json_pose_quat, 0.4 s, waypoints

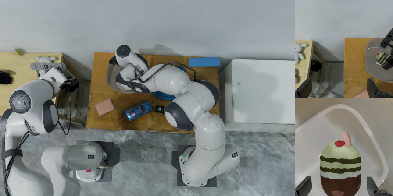R 486 108 47, -1 0 -100, 76 -65 0, 88. L 352 362 406, 50 -2 -87, 0 -100 2, 88. Camera 69 -19 1358, 21 0 -98, 4 -100 0
{"right": {"position": [0.486, 0.108, 0.047], "rotation": [0.000, 0.909, 0.417, -0.003], "gripper": 0.088}, "left": {"position": [0.352, 0.362, 0.406], "rotation": [0.011, 0.966, 0.004, 0.257], "gripper": 0.088}}

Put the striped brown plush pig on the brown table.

{"right": {"position": [0.491, 0.113, 0.025], "rotation": [0.001, 0.908, 0.418, -0.003]}}
